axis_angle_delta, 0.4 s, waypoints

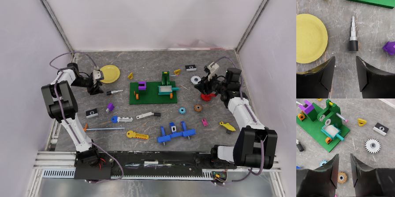R 356 -226 173, 65 65 -40, 69 -72 -5, 26. L 405 315 65, 27 -72 -64, -95 -29 -8, 46. Camera -160 0 962, 48 4 -88, 2 -100 -3

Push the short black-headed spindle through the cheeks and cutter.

right position: -1.1 0.5 1.5; rotation: 0.30 -0.65 0.70 8.5; gripper: 2.6
left position: -1.0 -1.2 -0.2; rotation: -0.84 0.54 0.01 5.0; gripper: 4.5
